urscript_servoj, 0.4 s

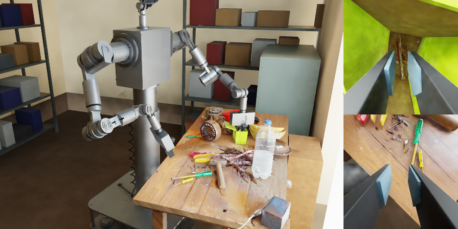R joints 118 -70 1 109 14 -69 -144, 263 -148 139, 24 33 -91, 82 -57 0, 25. L joints -117 -68 141 -58 -38 65 22, 445 464 61, 0 0 -100, -75 -66 0, 17. Torso joints 130. Base. Camera 995 -1389 879, -47 81 -34, 86 50 0
servoj([2.0604, -1.2221, 0.0214, 1.8966, 0.2512, -1.2122, -2.5121]) # right
rq_move(177) # right
servoj([-2.0380, -1.1859, 2.4592, -1.0119, -0.6661, 1.1386, 0.3842]) # left
rq_move(203) # left
set_torso([0.130])
set_base([0.000, 0.000, 0.0000])

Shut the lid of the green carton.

rq_move(174) # right
servoj([-2.0474, -1.0898, 2.4609, -1.2659, -0.6937, 1.3069, 0.2779]) # left
rq_move(200) # left
set_base([0.000, 0.000, -0.0007])
